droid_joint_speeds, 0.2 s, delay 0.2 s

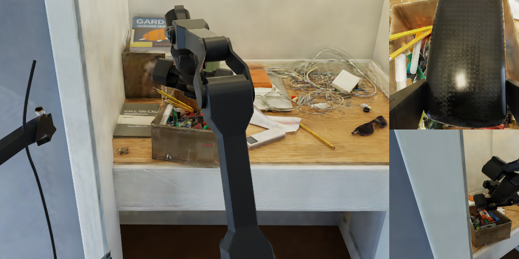R joints 18 122 114 -45 16 27, 538 128 184, 63 -8 -77, -21 -98 -7, 57. Camera -468 41 630, 87 8 -48, 9 -100 -1

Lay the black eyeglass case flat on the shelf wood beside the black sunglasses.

[-0.01, 0.01, -0.01, 0.02, -0.01, 0.00, 0.80]
